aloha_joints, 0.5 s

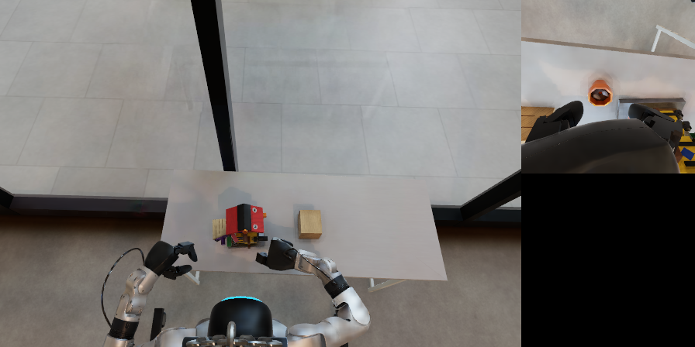R joints -24 -56 34 -6 -72 -38 -16, 254 -90 82, 26 8 -96, -9 99 5, 54, tips -22 54 131, -25 115 125, -51 43 53. L joints 19 56 16 -31 -6 -8 -20, 204 152 207, -7 -71 -70, 79 -46 39, 17, tips 19 69 125, 14 87 123, 47 33 51. Camera 31 -30 1110, 45 -1 -89, 0 -100 2
[0.328, 0.981, 0.281, -0.549, -0.111, -0.141, -0.345, 0.17, 0.019, 0.069, 0.125, 0.014, 0.087, 0.123, 0.047, 0.033, 0.051, -0.415, -0.972, 0.597, -0.111, -1.254, -0.667, -0.272, 0.54, -0.022, 0.054, 0.131, -0.025, 0.115, 0.125, -0.051, 0.043, 0.053]

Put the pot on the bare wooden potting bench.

[0.328, 0.981, 0.281, -0.549, -0.111, -0.141, -0.345, 0.23, 0.019, 0.070, 0.124, 0.014, 0.087, 0.122, 0.047, 0.033, 0.051, -0.472, -0.917, 0.651, 0.029, -1.339, -0.684, -0.326, 0.60, -0.022, 0.054, 0.131, -0.025, 0.115, 0.125, -0.051, 0.043, 0.053]
